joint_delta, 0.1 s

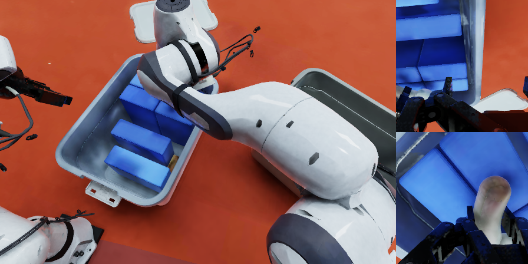R joints 31 43 24 -64 -16 112 4, 541 185 268, 7 13 -99, -74 68 3, 38. L joints -4 -64 11 -159 7 122 7, 342 423 410, 45 -4 -89, 15 99 3, 87. Camera 135 -38 855, 44 15 -89, 32 -95 0

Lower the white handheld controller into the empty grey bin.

R465432506460526472485463 L423546525544488429596500
